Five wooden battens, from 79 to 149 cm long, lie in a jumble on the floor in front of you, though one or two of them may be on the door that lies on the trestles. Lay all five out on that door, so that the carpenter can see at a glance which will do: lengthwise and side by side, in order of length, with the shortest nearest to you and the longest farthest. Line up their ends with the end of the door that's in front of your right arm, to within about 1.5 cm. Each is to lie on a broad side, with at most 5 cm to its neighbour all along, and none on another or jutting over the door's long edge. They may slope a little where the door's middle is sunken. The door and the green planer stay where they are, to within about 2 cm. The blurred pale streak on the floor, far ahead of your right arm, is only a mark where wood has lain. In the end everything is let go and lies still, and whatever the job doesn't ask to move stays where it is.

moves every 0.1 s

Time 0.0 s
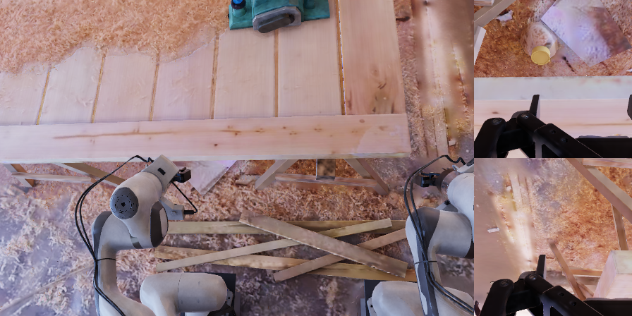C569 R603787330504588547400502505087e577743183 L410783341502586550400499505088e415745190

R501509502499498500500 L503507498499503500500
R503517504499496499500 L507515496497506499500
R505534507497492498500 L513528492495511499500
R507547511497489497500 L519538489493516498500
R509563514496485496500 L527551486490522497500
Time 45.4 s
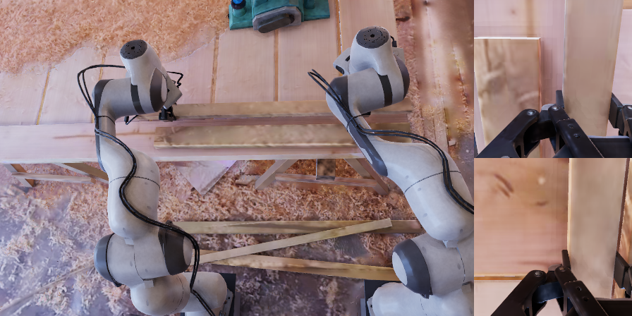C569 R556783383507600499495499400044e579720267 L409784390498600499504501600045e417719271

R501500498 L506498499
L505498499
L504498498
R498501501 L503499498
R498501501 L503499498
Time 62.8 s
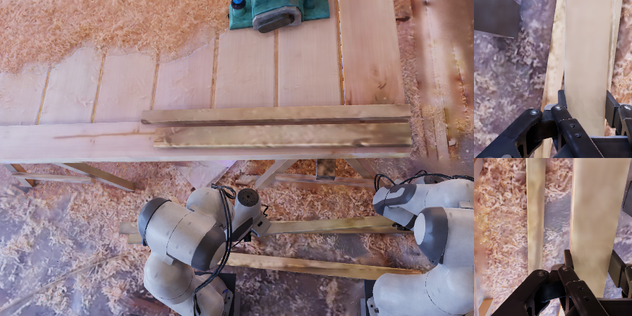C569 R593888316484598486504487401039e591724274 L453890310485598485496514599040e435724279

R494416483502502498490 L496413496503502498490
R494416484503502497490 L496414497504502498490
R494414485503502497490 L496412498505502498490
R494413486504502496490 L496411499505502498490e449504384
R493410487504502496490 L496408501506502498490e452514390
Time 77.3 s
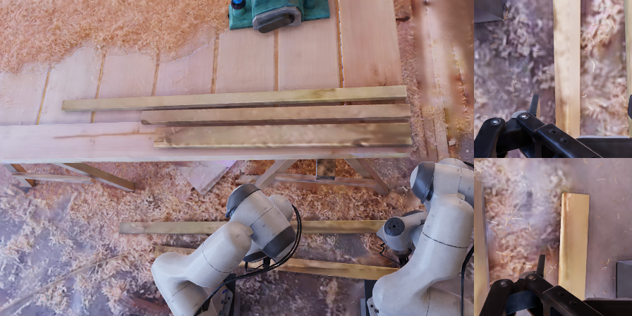C569 R613948285528593478493479402088e612781316 L469941294483598491514511598088e481772297

R512561466513506507500 L507580487507497501500
R508564467512506507500 L506583488507497501500
R504564469511506507500 L506583489507497500500
R498558477508505506500 L505574493506496499500
R494552485506504505500e538553467 L505565497506496499500
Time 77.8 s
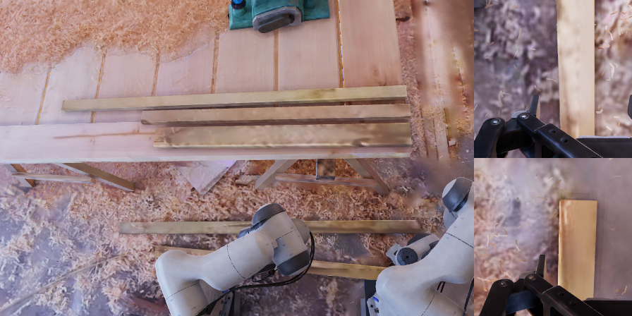C569 R621970273525597492491494401088e634802306 L470969287480598496515507599088e491800289

R490541493504503504500e525542474 L505550501505496498500
R488533497503502503500 L505538504504496498500
R487519498501501503500 L504522505503496498500
R487508499500500503500 L503510505503496498500
R488501499500500503500 L502502504503495498500
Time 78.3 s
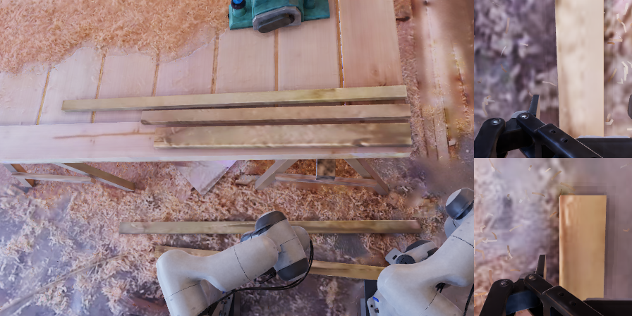C569 R621982272524597495489497401088e639813301 L471981287480598497515506599088e491814286

R489497499499500503500 L501497504503495498500
R489495497499500503500 L500496503503495499500
R488495496499500503500 L500495503502496499500
R489494495499500503500 L500495502502497499500
R491495495 L500496500
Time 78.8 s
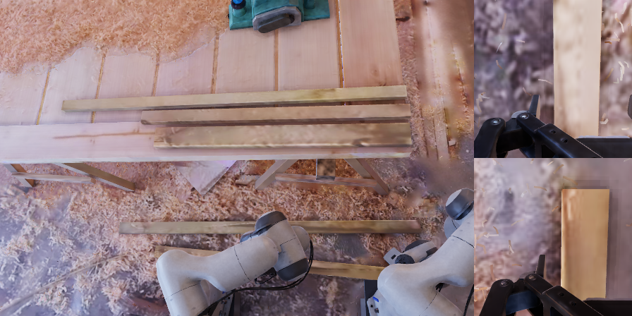C569 R619982273523597495489497401088e639814300 L472981288481598498512504599088e491814286

R495495496 L499496499
R499496498 L498496498
R501496500 L498497499
R501497501 L499497500
R501497502 L500497500
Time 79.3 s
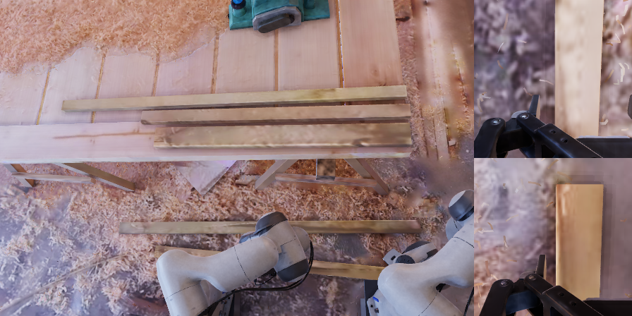C569 R618981272521598494489497401088e640814299 L471981288481598499511503599088e491814285

R501497502 L501498501
R501498502 L501498501
L501498501
hold
hold
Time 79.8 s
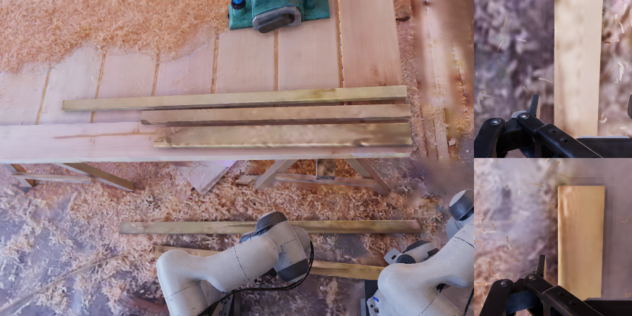C569 R618980272521598495489497401088e640813299 L472980288482598499511503599088e491814285

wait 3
R500507499 L499507500
R500513498 L499513499
R500524497 L499524499
R500534497 L499534499
R500541496e500539486 L500542499
R499544495e500543484 L500546499
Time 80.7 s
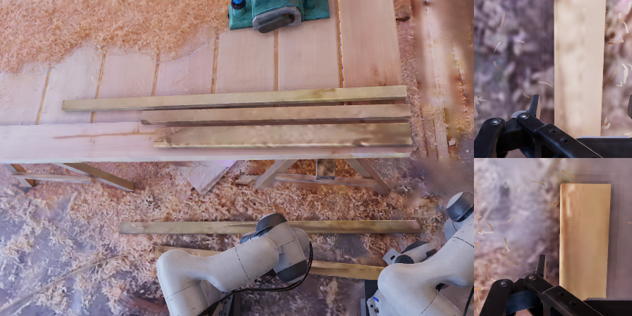C569 R618986272522597495490497401088e640817299 L471985288481598499511503599088e490818285

R499542495 L501544499
R499539495 L501541499
R499532496 L502534499
R499527497 L502528499
R499520497 L502522499
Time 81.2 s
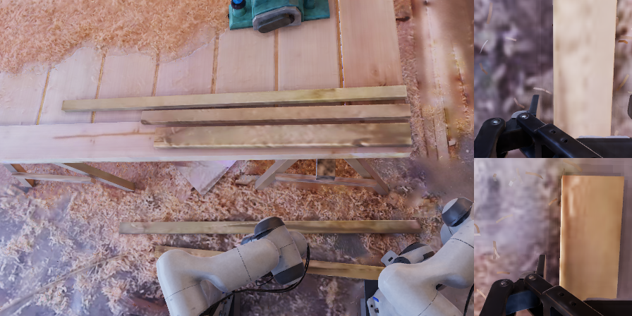C569 R618994272522597495491497400088e638826296 L471994288481598499512503599088e488826284

R499515497 L502517499
R499512496 L501514499
R499510496 L501512498
R499510495499502500460 L500511498499500500460
R499508495499502500460 L500510498499500500460
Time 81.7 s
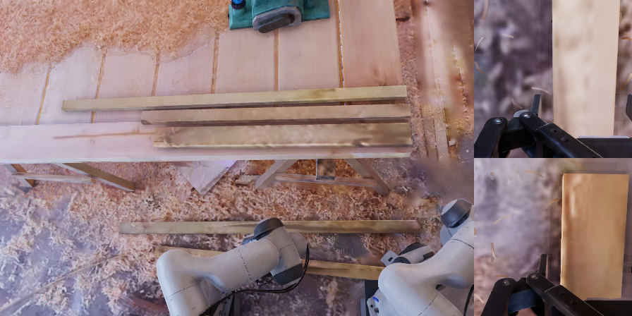C569 R619997272522597495490497401079e638828295 L471997288481598499512503599081e487828283

R498506496499502500460 L499507499500500499460
R498504498499501500460 L500504500500500499460
R499501500500501500460 L500501500500500499460
R499501500500501500460e502501498 L501500501500500499460
R499501500500501500460 L501500501500500499460
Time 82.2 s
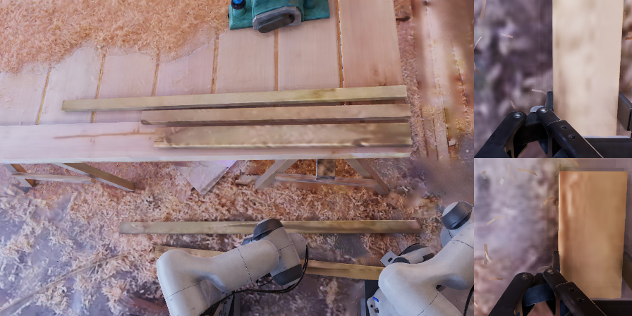C569 R618998271522597494489497401062e639829294 L471998288481598499511503599062e487830283

R499501500500501500460 L501500501500500499460
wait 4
R499494500 L501493501
R499488500 L501487500
R499476500 L501475501
R499464500 L501464501
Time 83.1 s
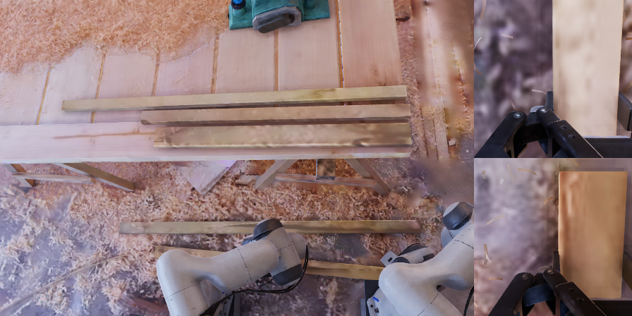C569 R618997271521598494489496401062e640828294 L471998288481598499511503599062e487829283

R499452502 L500452502
R500444503 L502442503499500500490
R500435509498500499490e510437513 L501431508498500500490
R500428513e506430515 L500424512497500500490
R497419521496499499490 L498414518495499500490
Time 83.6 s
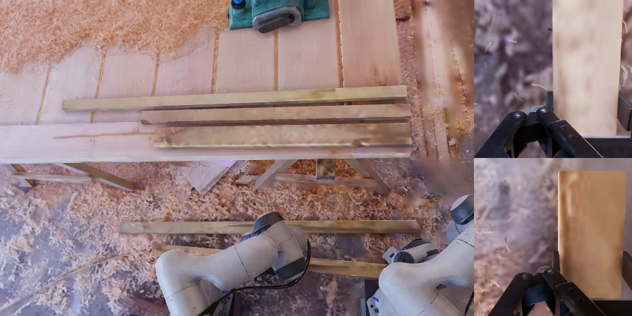C569 R618984274521597492489494401062e641815297 L471986290482598498511504599062e488817288

R496411525495499500490 L497406521493499500490
R494402530493498500490 L494396525492499501490
R492395535493498500490 L493388528491499501490
R490391535493497499490 L491384527491498502490
R489390532493497499490 L490382523491498501490
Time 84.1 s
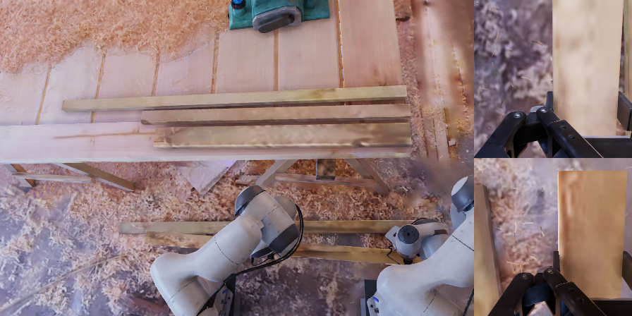C569 R617957289519597484489486402062e634788305 L470959304481598490510512599062e480790303

R489393524494497499490e439391504 L490386515492498501490
R489398518496497499490e441396492 L490391509493498501490
R489406510497497499490 L491399503495498501490
R490412506498497499490 L492406499496499501490
R490420503499497498490 L491414497
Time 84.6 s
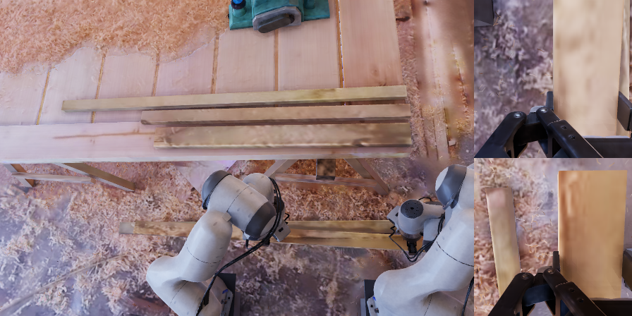C569 R616929300519596479491480402062e617759305 L468931312481597483508518598062e463760307

R489425502500497498490 L491419496
R487427501500497498490 L490422496499499500490e450428465
R487427500 L489423496e449431460
R486425500501498499490 L488421497
R485424499502498498490 L487420497
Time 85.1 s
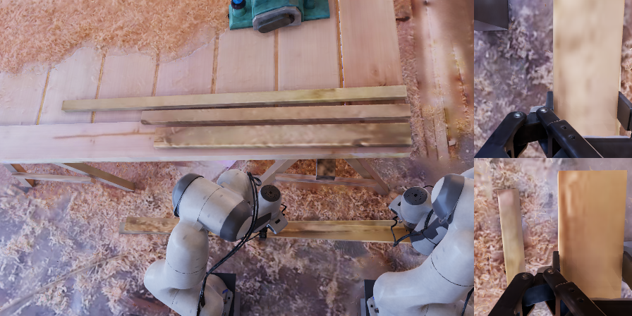C569 R614909305519596477492478403062e607739293 L466910314482597481506521598062e449741300

R484424498503498498490 L487421496
R485425496503498498490 L487423494502500501490
R485428494503498498490 L488425492
R485430493503498497490 L488427492503500501490
R484428492504498497490 L487425492504500501490
